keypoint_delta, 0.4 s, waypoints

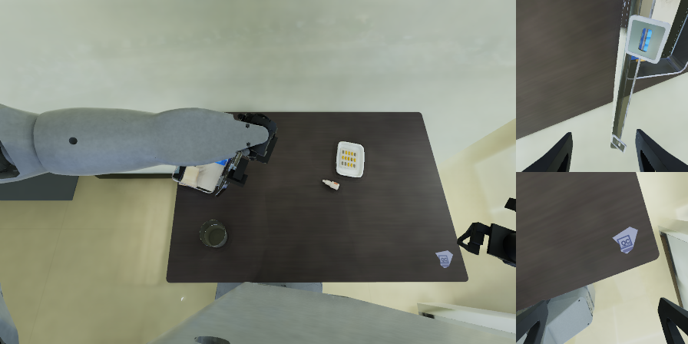R 527 621 55, 3 100 8, 92 0 -38, 89. L -18 596 313, -7 92 39, -92 -21 33, 51. Base. Head 8 69. Camera 826, 0 93 37, 100 0 0

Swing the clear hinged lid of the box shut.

R500500500500500500500500500 L495522501489492505479500509 B500500500
